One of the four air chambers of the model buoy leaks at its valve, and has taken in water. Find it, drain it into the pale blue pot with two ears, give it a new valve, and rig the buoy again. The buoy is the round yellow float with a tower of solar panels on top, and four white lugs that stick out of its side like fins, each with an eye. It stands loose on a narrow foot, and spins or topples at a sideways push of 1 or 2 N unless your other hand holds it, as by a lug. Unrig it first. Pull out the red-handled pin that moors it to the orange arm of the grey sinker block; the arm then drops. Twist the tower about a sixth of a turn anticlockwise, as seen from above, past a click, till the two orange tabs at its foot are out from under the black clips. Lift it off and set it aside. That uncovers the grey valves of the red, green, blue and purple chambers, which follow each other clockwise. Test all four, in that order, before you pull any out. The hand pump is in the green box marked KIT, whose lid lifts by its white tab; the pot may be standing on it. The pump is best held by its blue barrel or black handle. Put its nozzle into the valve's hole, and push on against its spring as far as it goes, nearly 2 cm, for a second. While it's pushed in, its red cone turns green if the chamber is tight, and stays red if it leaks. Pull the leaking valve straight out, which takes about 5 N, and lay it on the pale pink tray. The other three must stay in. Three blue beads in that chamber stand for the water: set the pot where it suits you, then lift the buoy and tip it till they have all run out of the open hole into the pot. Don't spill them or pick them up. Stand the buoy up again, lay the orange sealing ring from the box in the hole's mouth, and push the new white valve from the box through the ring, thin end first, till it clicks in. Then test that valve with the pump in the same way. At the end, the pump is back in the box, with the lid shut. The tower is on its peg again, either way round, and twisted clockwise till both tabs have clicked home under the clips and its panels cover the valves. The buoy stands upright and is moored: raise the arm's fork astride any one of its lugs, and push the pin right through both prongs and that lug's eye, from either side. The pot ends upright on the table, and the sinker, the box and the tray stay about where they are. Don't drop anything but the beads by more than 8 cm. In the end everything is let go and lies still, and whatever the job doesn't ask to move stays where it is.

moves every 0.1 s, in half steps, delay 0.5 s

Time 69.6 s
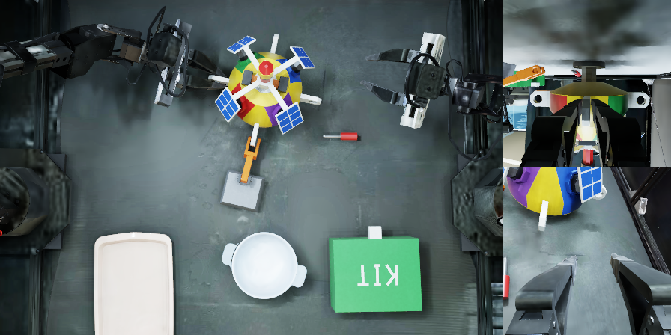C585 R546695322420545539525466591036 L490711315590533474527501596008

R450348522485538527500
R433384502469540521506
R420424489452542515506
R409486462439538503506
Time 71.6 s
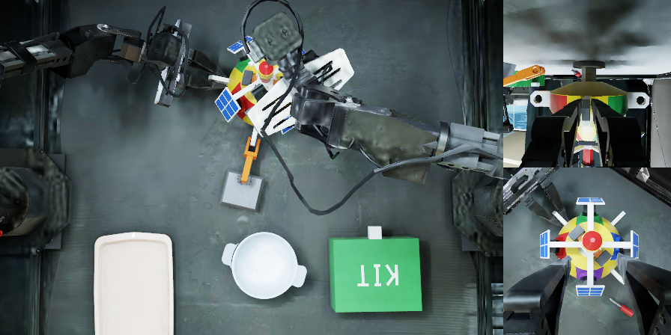C585 R511677308470582548584499554046 L490711315591533474527501596008

R499494498
R500496500
R500496500
hold
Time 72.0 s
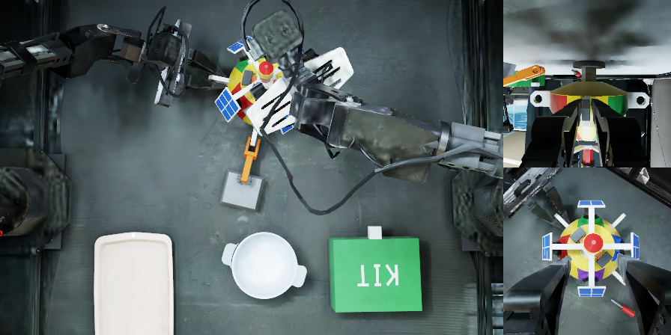C585 R510675308469582549584500554046 L490711315591533474527501596008

hold
R501496502
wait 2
R495512511500502500500
R492526520501502497500
R489538522
R489548529
R492546527
R492540524
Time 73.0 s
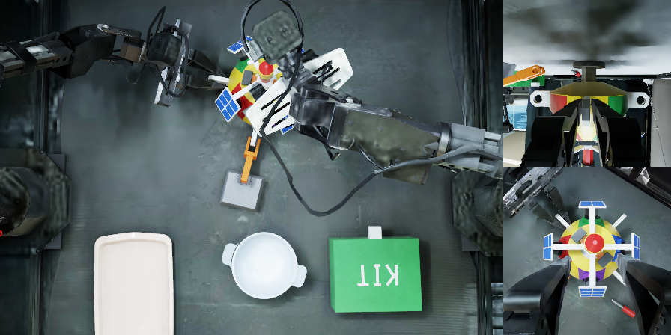C585 R510675308469582549584500554046 L490711315591533474527501596008

R497534517
R499530513
R502526511499502496487
R504524509499502496487
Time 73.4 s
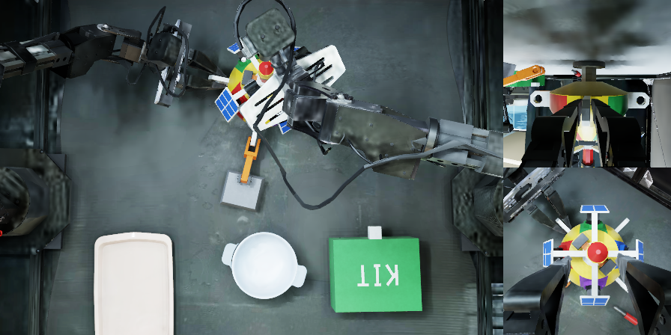C585 R507678310468581549584500554046 L490711315591533474527501596008

R504522507499502496492
R504520507
R504520507
R506520508
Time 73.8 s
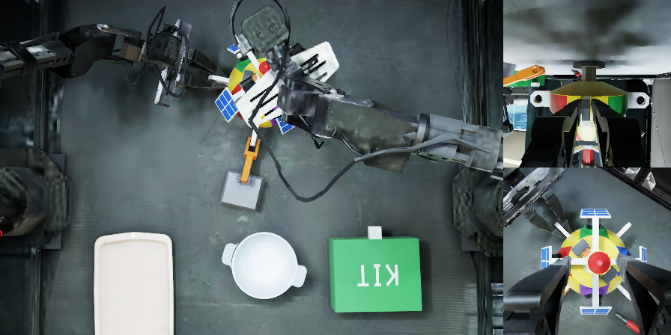C585 R506681312468581549584500554043 L490711315591533474527501596008

R505518504498502497467
R506506501499502498467
R503506498499500498477
R502504499499500498477
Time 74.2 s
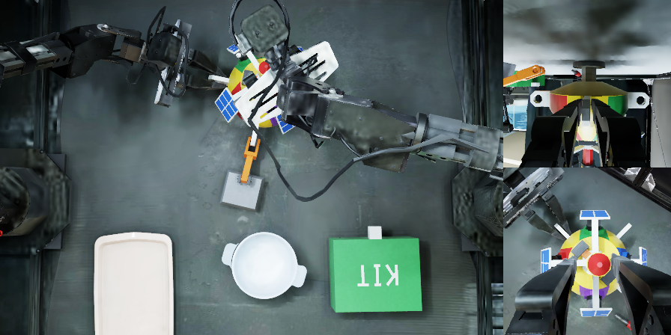C585 R506681313469581550584500554033 L490711315591533474527501596008

R503506498499500498477
R504506499
R504506499
R503504498
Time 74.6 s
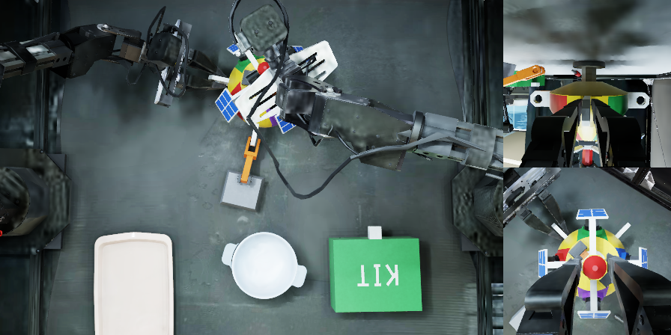C585 R506682313469581550585499553024 L490711315591533474527501596008

R502504499
R502504499
R502504499
R502504499
R502504499499486498490
R502504499499470498490
R501502497499460498490
R502504499499458498490
R501504497500458500490
R501504497498458501490
R502506499497460499490
R502504499497460499490
R503506498499460498490
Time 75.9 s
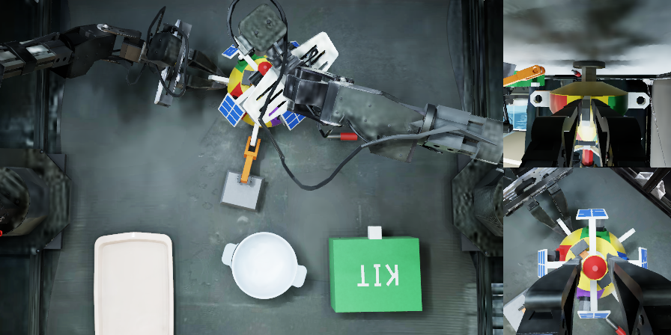C585 R505682313460581542571498570024 L490711315590533474527501596008

R502506499498460501490
R503504501497460499490
R502506499497460499490
R503508501497460499490
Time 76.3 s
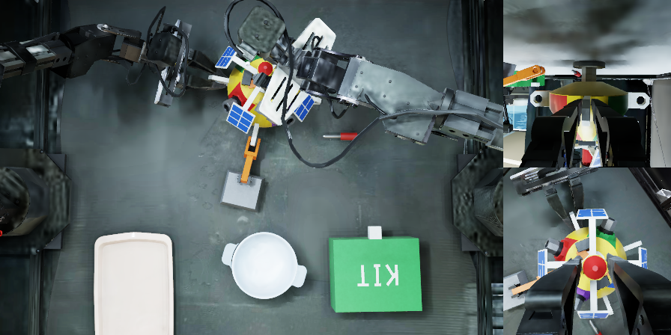C585 R504682313451582532553498585024 L490711315590533474527502596008

R501506502497460499490
R501508502496460498490
R502506503496460498490
R502508503496474498490
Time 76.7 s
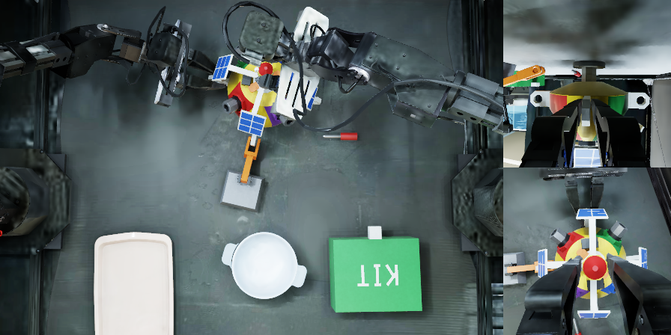C585 R503682312445581518528498596024 L490711315590533474527502596008

R502508506496490498490
R502508506
R502506506
R503508505
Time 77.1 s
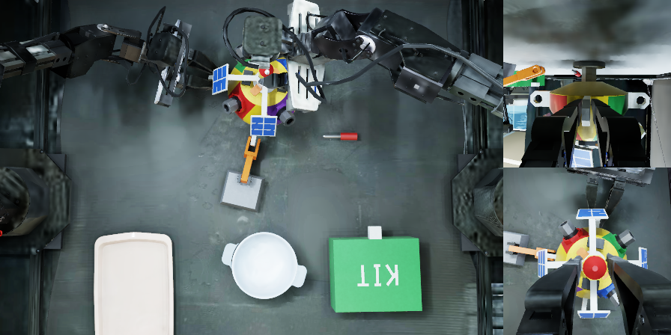C585 R502682311442581503502498600024 L490711315590533474527502596008

R502506506
R502508503
R503508505
R503508505
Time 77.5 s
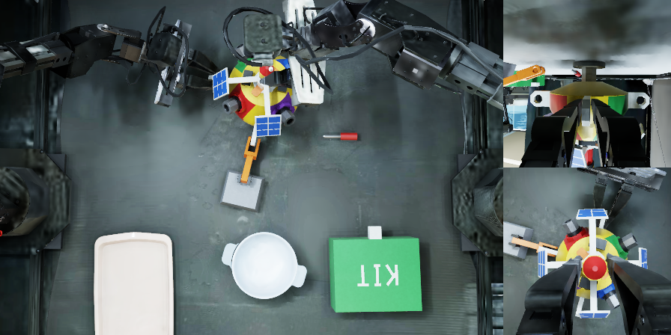C585 R502682310442581498495499600024 L490711315590533474527502596008

R502506506
R502490503
R502472503
R501456504
R497442507 L498504501
R494440506
R493438504
R492426503
R494412502
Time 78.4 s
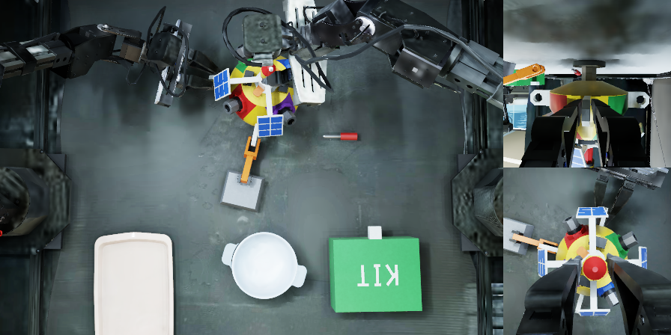C585 R503681310444583497494500600024 L491710315591533474527502596008

R522416521506500506490
R551426540510498508490
R590442565515498512490
R615456574519500514490
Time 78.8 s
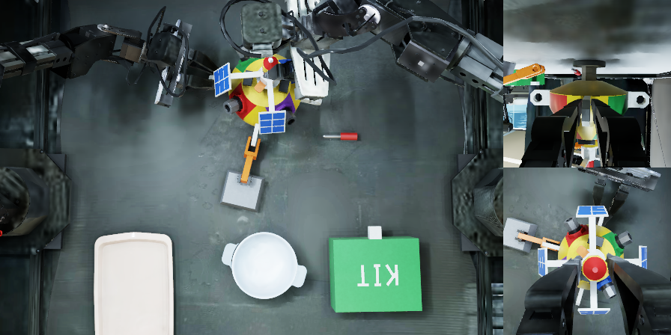C585 R504674311445584497494500600024 L491710315591533474527502596008

R626492572514500510490
R624514566512502507490
R617544556504502502490
R613560549
